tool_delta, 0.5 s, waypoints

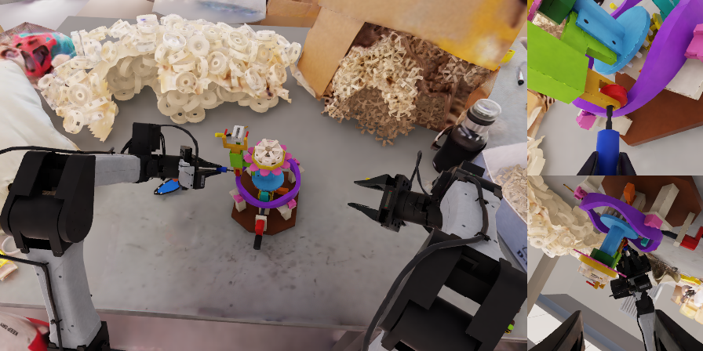R 196 568 382, -74 41 53, -32 48 -82, 45. L -123 664 526, 91 35 22, -12 74 -67, 13. Camera 761, 0 80 61, 100 0 0

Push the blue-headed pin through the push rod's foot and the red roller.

R500500500500500500501 L500502506499501499487
